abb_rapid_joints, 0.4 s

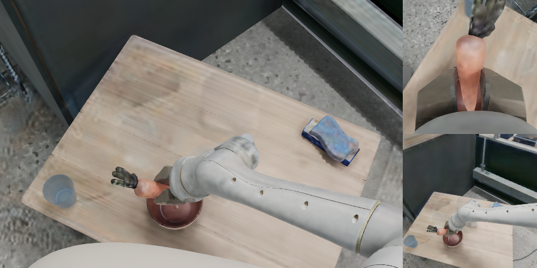R joints -14 41 66 99 -20 40 -49, 467 134 162, 5 55 -84, 98 13 15, 28. Camera 105 -13 1272, 42 6 -90, 13 -99 0
MoveAbsJ [-14.1,40.8,66.5,99.1,-20.4,39.8,-48.9], vmax, fine, tool0;
g_MoveTo 28.1;

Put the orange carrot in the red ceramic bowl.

MoveAbsJ [-13.5,41.9,65.7,99.7,-21.6,38.6,-48.5], vmax, fine, tool0;
g_MoveTo 0.0;
